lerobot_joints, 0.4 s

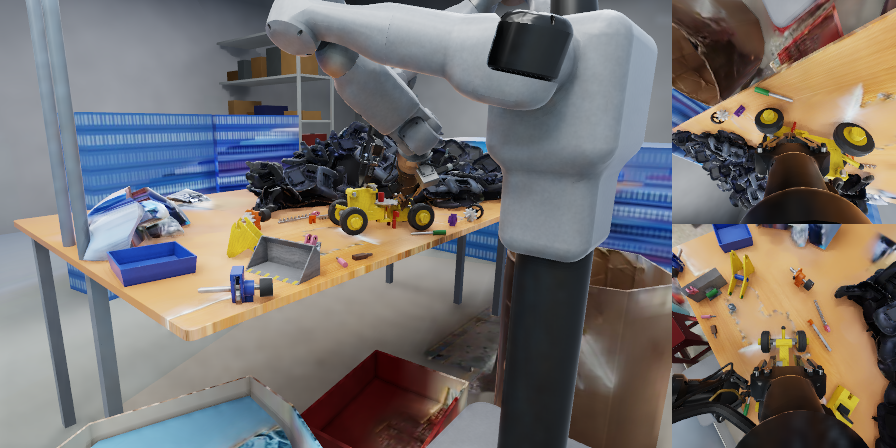R joints -103 -75 54 95 113 -31 -26, 515 -71 132, 14 22 -96, 86 -51 1, 39. L joints 136 68 -87 -122 44 12 38, 418 -120 64, 47 -52 -72, 50 82 -27, 0. Camera -249 853 295, 67 -71 -23, -73 -68 0
{"right_j1.pos": -103.1, "right_j2.pos": -75.3, "right_j3.pos": 54.4, "right_j4.pos": 95.1, "right_j5.pos": 113.2, "right_j6.pos": -31.4, "right_j7.pos": -26.0, "right_grip.pos": 44, "left_j1.pos": 136.3, "left_j2.pos": 67.8, "left_j3.pos": -86.9, "left_j4.pos": -121.9, "left_j5.pos": 43.5, "left_j6.pos": 12.0, "left_j7.pos": 38.1, "left_grip.pos": 0}

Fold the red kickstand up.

{"right_j1.pos": -105.0, "right_j2.pos": -76.6, "right_j3.pos": 53.3, "right_j4.pos": 94.5, "right_j5.pos": 114.9, "right_j6.pos": -29.3, "right_j7.pos": -25.0, "right_grip.pos": 45, "left_j1.pos": 136.3, "left_j2.pos": 67.8, "left_j3.pos": -86.9, "left_j4.pos": -121.9, "left_j5.pos": 43.5, "left_j6.pos": 12.0, "left_j7.pos": 38.1, "left_grip.pos": 0}
